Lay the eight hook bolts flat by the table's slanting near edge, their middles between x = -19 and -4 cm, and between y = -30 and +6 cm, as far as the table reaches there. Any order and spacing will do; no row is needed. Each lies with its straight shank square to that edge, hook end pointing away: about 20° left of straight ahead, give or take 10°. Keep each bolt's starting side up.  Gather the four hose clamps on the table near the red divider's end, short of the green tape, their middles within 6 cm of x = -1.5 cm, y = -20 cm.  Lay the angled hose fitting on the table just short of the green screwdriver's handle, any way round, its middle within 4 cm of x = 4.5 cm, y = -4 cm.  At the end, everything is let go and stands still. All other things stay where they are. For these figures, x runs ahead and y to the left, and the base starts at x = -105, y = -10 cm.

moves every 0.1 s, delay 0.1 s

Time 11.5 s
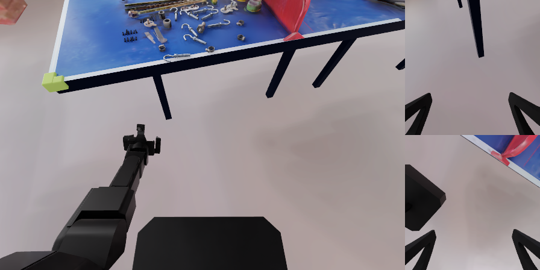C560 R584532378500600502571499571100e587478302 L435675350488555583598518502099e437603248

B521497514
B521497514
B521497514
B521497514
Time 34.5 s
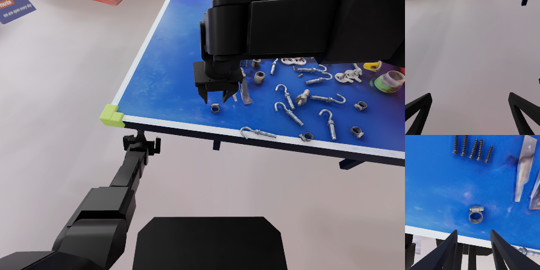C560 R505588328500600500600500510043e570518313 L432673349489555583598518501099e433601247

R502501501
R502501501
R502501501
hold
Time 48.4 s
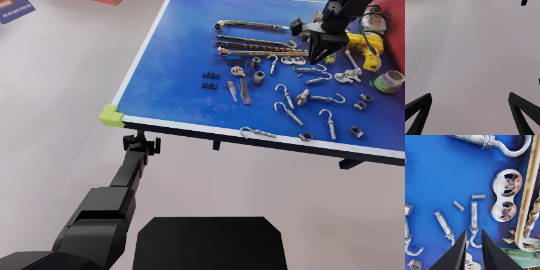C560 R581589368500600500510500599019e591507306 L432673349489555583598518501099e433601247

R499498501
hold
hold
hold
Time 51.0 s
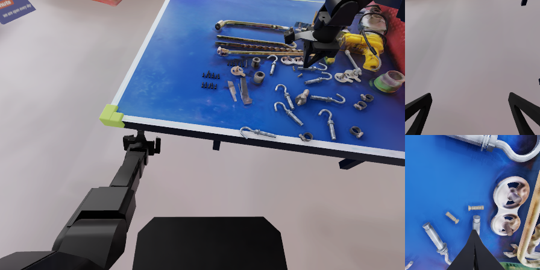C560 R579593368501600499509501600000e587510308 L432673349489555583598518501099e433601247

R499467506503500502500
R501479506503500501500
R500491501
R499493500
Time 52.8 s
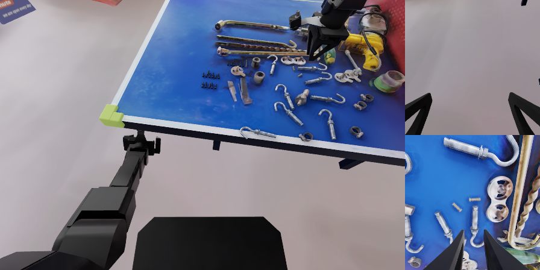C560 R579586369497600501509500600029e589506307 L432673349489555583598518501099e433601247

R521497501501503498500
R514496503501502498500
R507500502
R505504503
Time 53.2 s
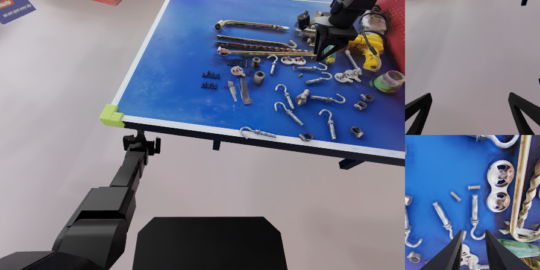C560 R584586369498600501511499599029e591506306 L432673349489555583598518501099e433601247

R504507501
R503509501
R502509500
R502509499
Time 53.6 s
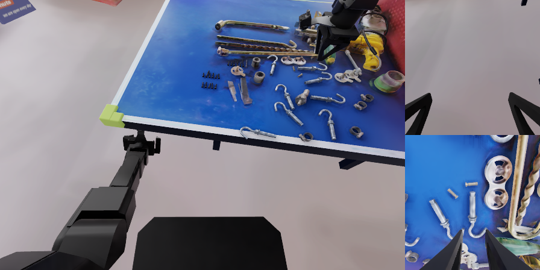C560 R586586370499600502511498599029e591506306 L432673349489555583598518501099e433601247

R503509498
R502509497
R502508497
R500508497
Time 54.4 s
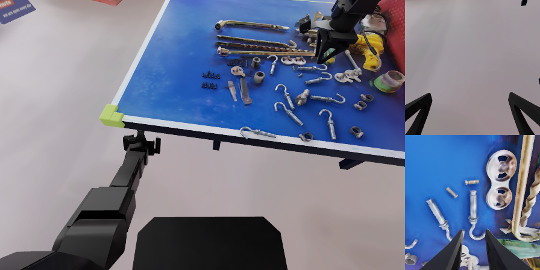C560 R586588369499600501512499599029e591508306 L432673349489555583598518501099e433601247

hold
R500508500
R500518501
R498522499
R496520499
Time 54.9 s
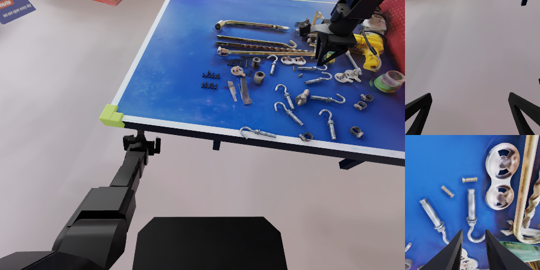C560 R587594369499600501512499599029e590510307 L432673349489555583598518501099e433601247

R497512500
R498507501
R499507500
R498507500
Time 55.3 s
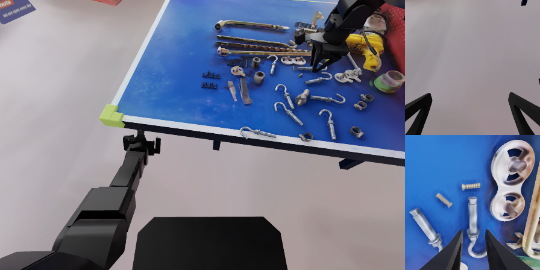C560 R587597369499600502512498599029e588513308 L432673349489555583598518501099e433601247

R498505499499499500470
R498502499499499500470
R499501501500499499484
R499502500500499500488
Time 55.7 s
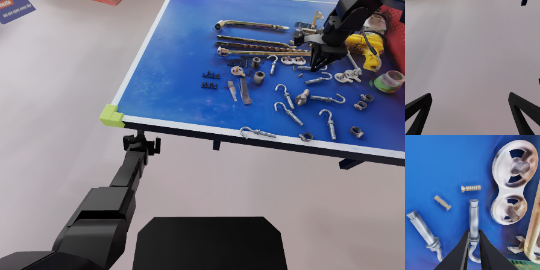C560 R587598370498600501512499599013e588513308 L432673349489555583598518501099e433601247

R499501500500500499488
R499501499499500499488
R498489499
R499476499
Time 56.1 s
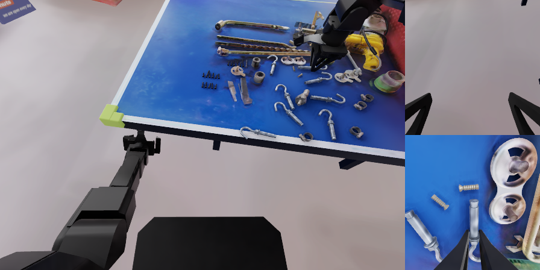C560 R587598369501600499512500599013e588512308 L432673349489555583598518501099e433601247

R498465502
R496456506503499502490
R501466507504500502490
R502481504
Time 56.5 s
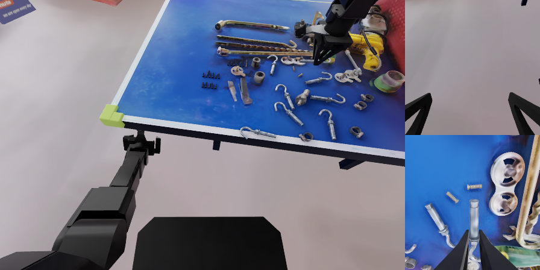C560 R586588370501600500511499599013e589509307 L432673349489555583598518501099e433601247

R499492501
R499492501
R499492501
R499492502
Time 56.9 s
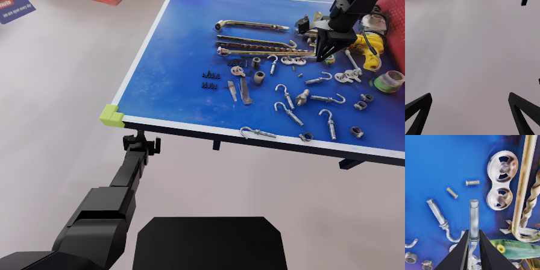C560 R586589369501600500510500599013e590508307 L432673349489555583598518501099e433601247

R499492502
R501492503
R500494502
R499497501
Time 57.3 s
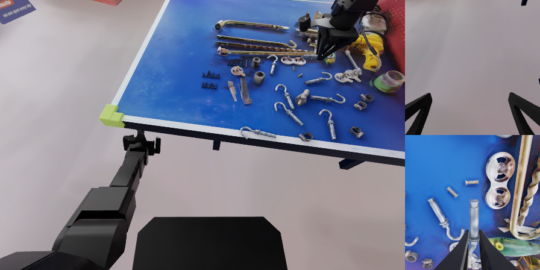C560 R586587370500600501511499599013e590507307 L432673349489555583598518501099e433601247

R499499500
hold
hold
R504499493500492500490
R508499486499484500490
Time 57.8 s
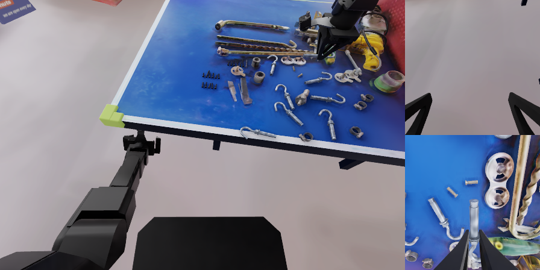C560 R586587368498600501503499600013e594506304 L432673349489555583598518501099e433601247

R515498476499481499490
R516498471500480499490
R509499478500487500490
R507500478500488500490
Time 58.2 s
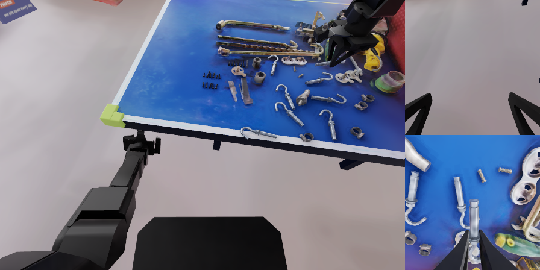C560 R594587359499600500485500599013e603502299 L432673349489555583598518501099e433601247

R512500475500483499490e521485482
R507499476499485499490e515485485
R519501472499487496490
R521504469499484497490
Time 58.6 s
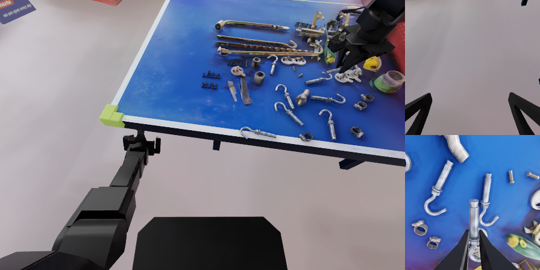C560 R596586352498600502466497594013e611498292 L432673349489555583598518501099e433601247

R516503471498487498490
R516502473499487498490
R518502471500483498490
R513501473499487499490e522503477
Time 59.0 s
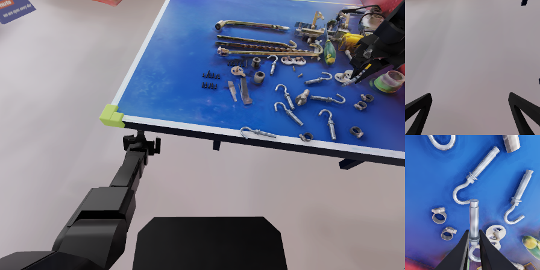C560 R604585340498600501445498584013e620496282 L432673349489555583598518501099e433601247

R518503470498488498490e524507473
R513505471500484500490
R510508471498487499490
R515504470498488498490
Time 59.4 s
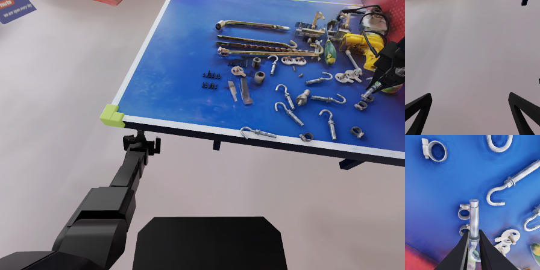C560 R609586331497600500434498575013e628496273 L432673349489555583598518501099e433601247

R519501472500483498490e520505468
R515501474499488499490e519510470
R513505471499489501490
R515507469499481499490
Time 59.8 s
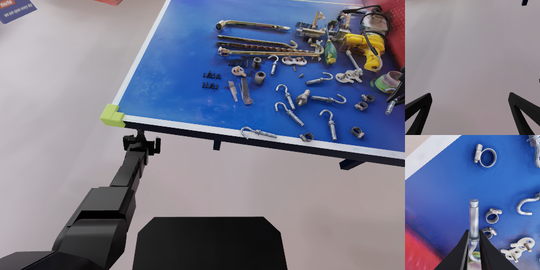C560 R616585321498600502417498556013e635498259 L432673349489555583598518501099e433601247

R515507466498480499490
R519506470499483498490e516512463
R514511477499482498490e512515472
R506517482499481500490
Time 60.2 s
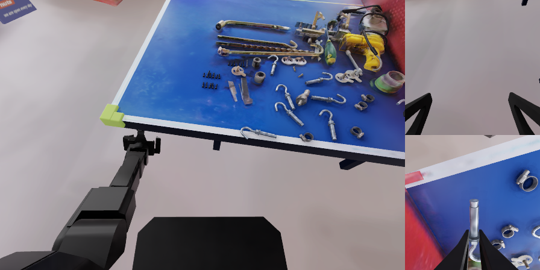C560 R621586313498600502406498534013e639500250 L432673349489555583598518501099e433601247

R506520486498484499490
R506521489498487498490
R509525489496493497490
R509523490496499498490e501514502
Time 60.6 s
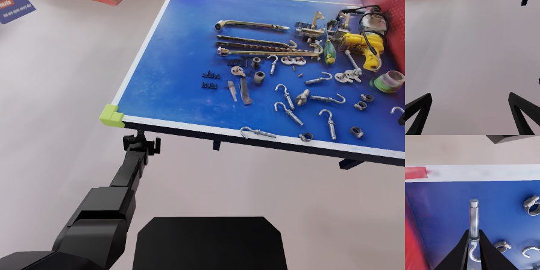C560 R620591311497600503401497514013e641503247 L432673349489555583598518501099e433601247

R508519494497501498490e502514501
R506514497
R508509499
R507509498
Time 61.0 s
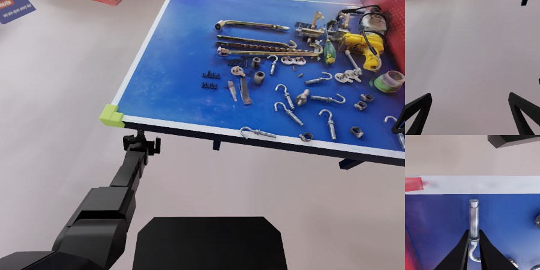C560 R621596310498600501401497515013e641506247 L432673349489555583598518501099e433601247

R506509497498500498514
R505507497498500498514
R505506497498501498512
R505506496
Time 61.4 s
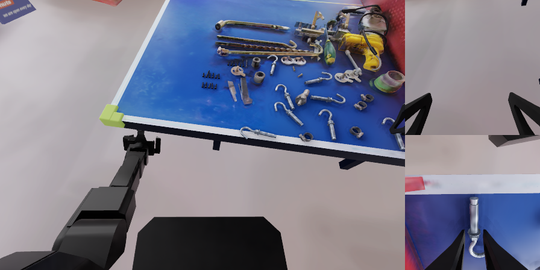C560 R621597310498600501401498515025e641506247 L432673349489555583598518501099e433601247

R504506496
R504506497
R504504498
R503491499
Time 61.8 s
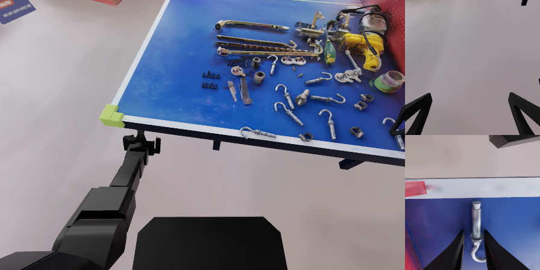C560 R622598309498600500401499516025e641506247 L432673349489555583598518501099e433601247

R502480499
R493471504502493500518
R486465508504486501518
R472473508504484501510
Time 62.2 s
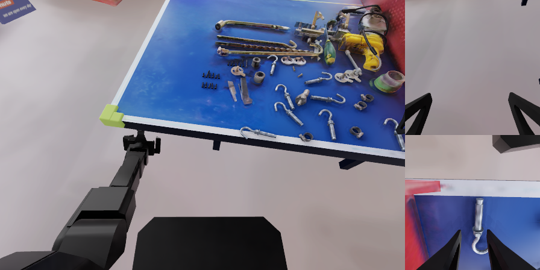C560 R622591308500600497400500507042e641505246 L432673349489555583598518501099e433601247

R465480509503485501500
R457487508502484501500
R459490511503485500500
R464491509502487501500e496502515
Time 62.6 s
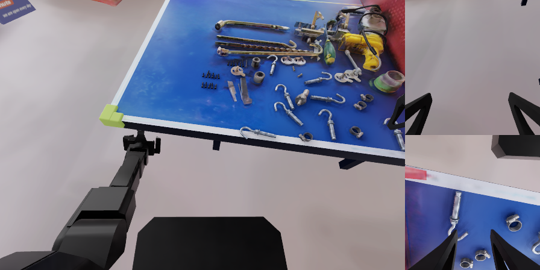C560 R610588309500600497401500490043e641504247 L432673349489555583598518501099e433601247

R472492507502489501500e497502511
R477498502501491501500
R479501499499491500500
R481501499499492500500
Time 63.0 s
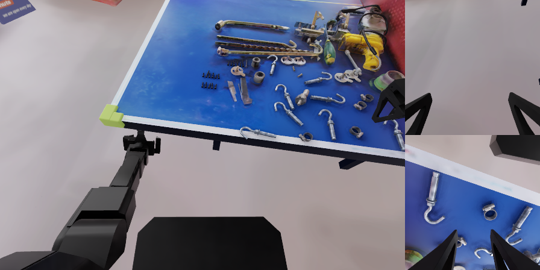C560 R601585312500600500402500478043e639505251 L432673349489555583598518501099e433601247

R484501499500493500500
R489502497499495500500
R493505496499497500500
R495508497
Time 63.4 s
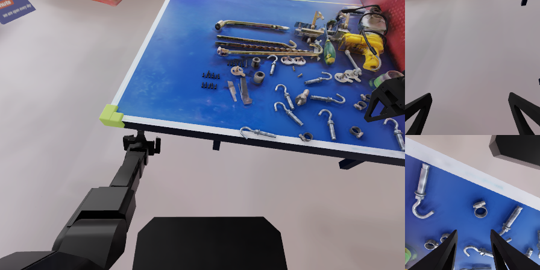C560 R599585313499600501403500475043e639505253 L432673349489555583598518501099e433601247

R496510496
R496510497
R498508497
R498505497
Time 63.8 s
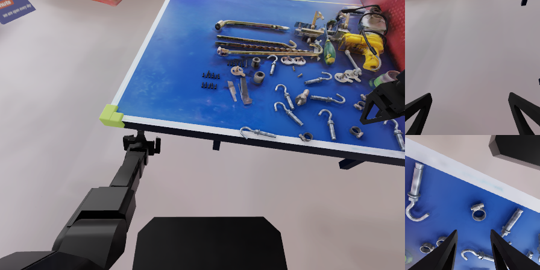C560 R598588312499600501403499474043e639505254 L432673349489555583598518501099e433601247

R499504497
R499503498
R499503497
R499503497
R499503498
R498502498
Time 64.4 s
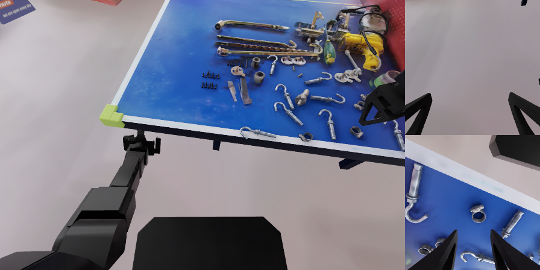C560 R598588312499600500404499473043e638506255 L432673349489555583598518501099e433601247

R499501499
hold
hold
R496509499
R493518499500501500500
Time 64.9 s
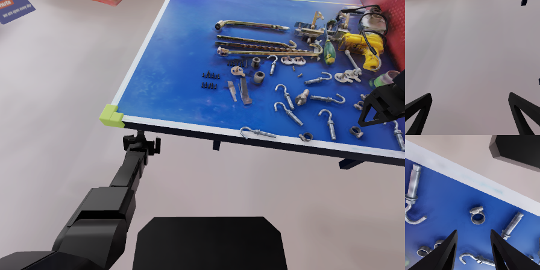C560 R597589312499600501404499473043e638506256 L432673349489555583598518501099e433601247

R494520497
R496516498
R500511500
R502509500
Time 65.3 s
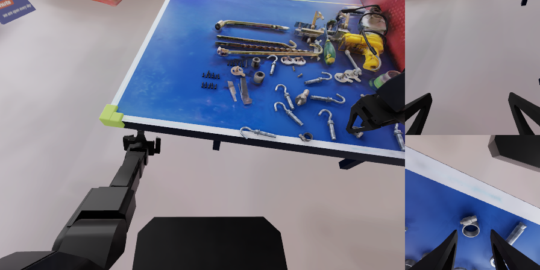C560 R595597311499600500404499473043e637508259 L432673349489555583598518501099e433601247

R502506501
R503506501
R502503502500501500473
R502502501499502499473
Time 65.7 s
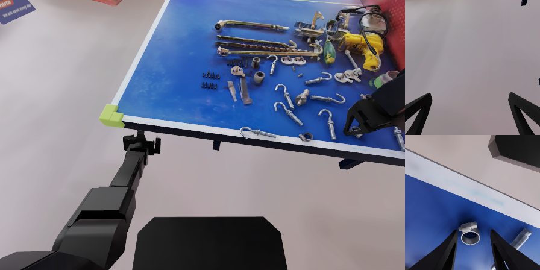C560 R595598312499600501404500474031e637509260 L432672349489555583598518501099e433601247

R501502500499501500485
R501502499499501500495
R502502499499501500495
R502502499499501500495
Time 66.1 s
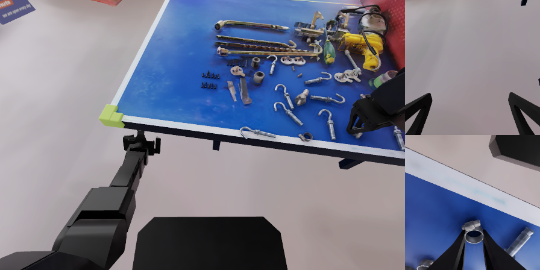C560 R595598312500600500404500473022e637509260 L432673349489555583598518501099e433601247

R502490499499501500505
R502477500
R501465503
R498457508505500501500
R497469506505500502500
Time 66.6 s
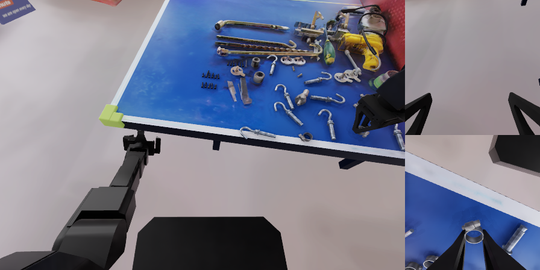C560 R596592310502600496404501474022e637507259 L432673349489555583598518501099e433601247

R496481507504500502500
R496487505503500501500
R496487505503499501500
R495487505503499502500
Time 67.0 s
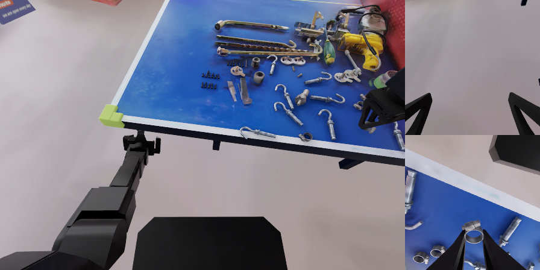C560 R596590310502600497403501474022e638506257 L432673349489555583598518501099e433601247

R496488506503499501500
R497490504
R499494502
R499497501
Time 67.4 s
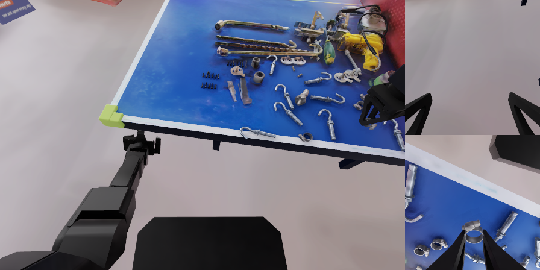C560 R595587312501600499404501473022e638505257 L432673349489555583598518501099e433601247

R500498500
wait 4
R508499506501499501500
R516499511501497501500
R530500519501499499500
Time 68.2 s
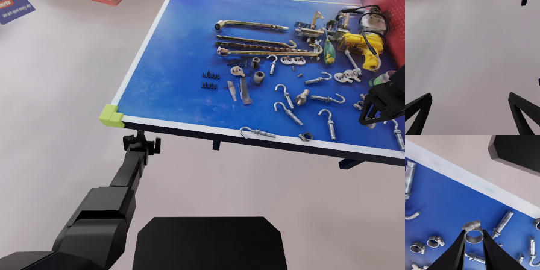C560 R595587312499600499405498468022e638505256 L432673349489555583598518501099e433601247

R538500524501500498500
R532500519
R533500520501501498500
R534500521500498499500
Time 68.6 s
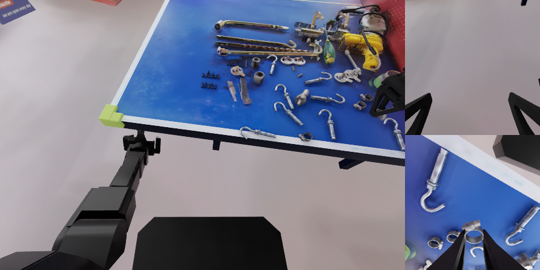C560 R605587318497600499407497464022e638505255 L432673349489555583598518501099e433601247

R531500519501501497500
R528501518501501497500
R525502518501497498500
R527508519501498497500
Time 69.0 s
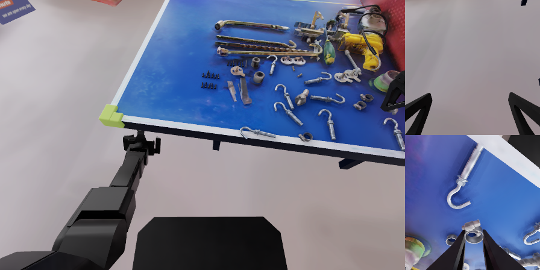C560 R615587324497600499408497462022e638505256 L432673349489555583598518501099e433601247

R525513515500498497500
R517519508499498497500
R513525502498498496500
R508526497497498497500
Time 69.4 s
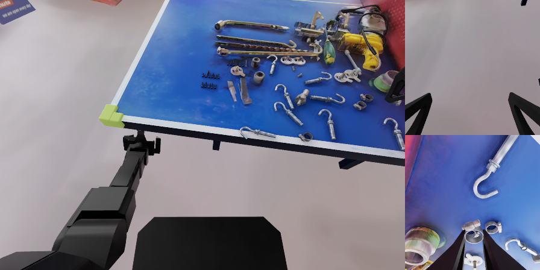C560 R620589330497600503409498458022e636505260 L432673349489555583598518501099e433601247

R507525495497499497500
R506522494496500497500
R506520493496500497500
R504518495497499497500
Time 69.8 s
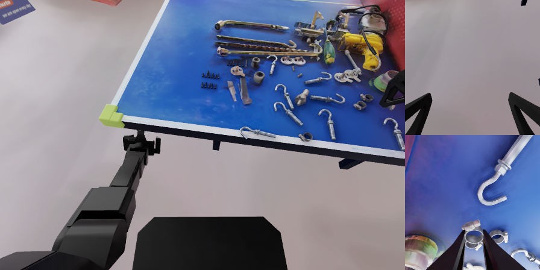C560 R620593330497600503409498458022e636507261 L432673349489555583598518501099e433601247

R504518494497499497500
R505516494497499497514
R506514494497500497511
R506512495497500497507
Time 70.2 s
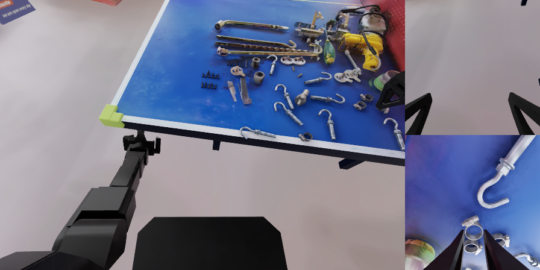C560 R620595330497600503409498458032e636507262 L432673349489555583598518501099e433601247

R505512494497499497500
R505512494497499497500
R505512494497499497500
R503498495
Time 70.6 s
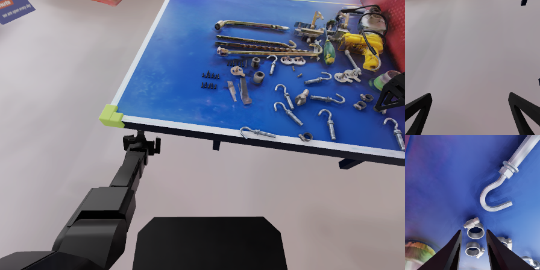C560 R621597329498600501409499458032e635508262 L432673349489555583598518501099e433601247

R502482498
R493472501501499500496
R483465504503497501500
R471472501503496502500
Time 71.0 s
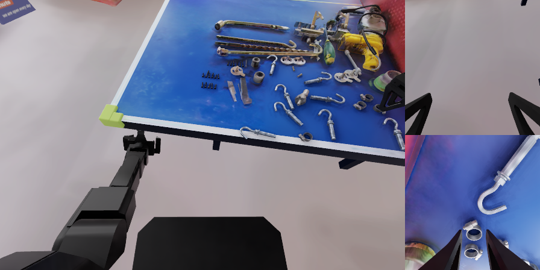C560 R620592327502600497410500456028e636506262 L432673349489555583598518501099e433601247

R463478500503496502500
R465484499502496502500
R463486500502496503500
R461489499502497502500
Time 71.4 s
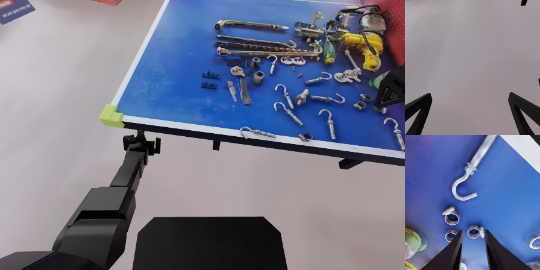C560 R609588325503600498410501456028e635505262 L432673349489555583598518501099e433601247

R456490499502495503500
R452490499502494503500
R454490498502495503500
R456491496501495503500
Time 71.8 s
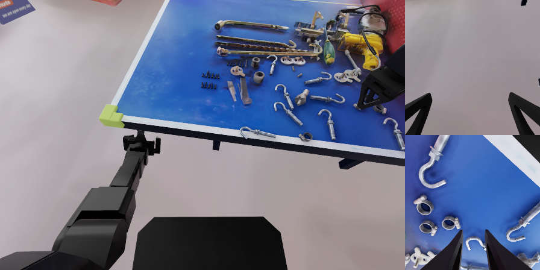C560 R597588324503600499412502453028e634505265 L432673349489555583598518501099e433601247

R456492496501495503500
R455493495501495503500
R456494494500496502500
R456494493500495502500
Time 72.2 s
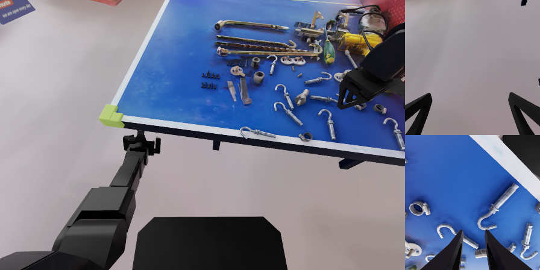C560 R583587324503600500413502451028e630505272 L432673349489555583598518501099e433601247

R455496492500495503500
R458497491499496503500
R463498490498496502500
R469498492499496502500
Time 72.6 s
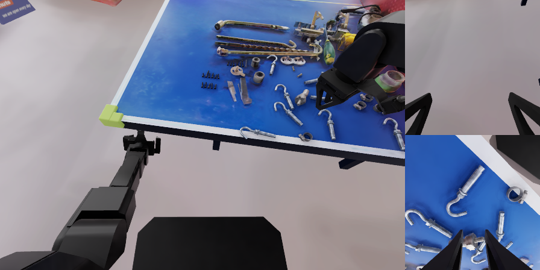C560 R569586323502600501415502448028e625505279 L432673349489555583598518501099e433601247

R475498493499497502500
R479498492498498502500
R482498493499497502500e492495509
R484498494499497502500e493494507
